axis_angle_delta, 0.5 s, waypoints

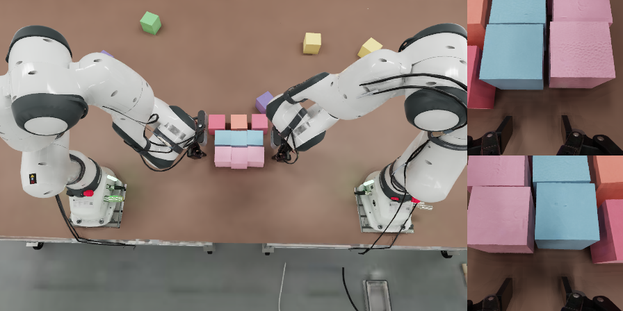R 148 -137 14, -2 38 -93, 100 1 -2, 58. L 152 138 17, 1 -39 -92, -100 -2 0, 59. Camera -311 4 1156, 35 1 -94, 2 -100 -1

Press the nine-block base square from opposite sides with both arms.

right position: 6.0 0.1 1.0; rotation: 0.84 -0.46 0.29 2.1; gripper: 5.9
left position: 5.5 0.6 1.0; rotation: -0.84 0.06 -0.54 1.2; gripper: 5.9
